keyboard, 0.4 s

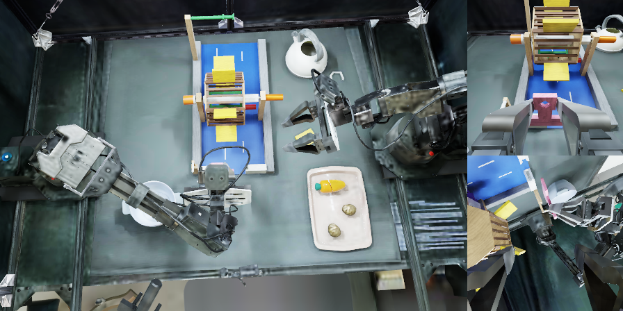R 114 765 301, -90 41 -14, -2 -38 -93, 64. L -48 844 250, -3 45 89, 100 0 4, 27. Camera 970, -1 95 32, 100 1 0

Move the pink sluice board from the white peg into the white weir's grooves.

L> d13 f3 w8 x11
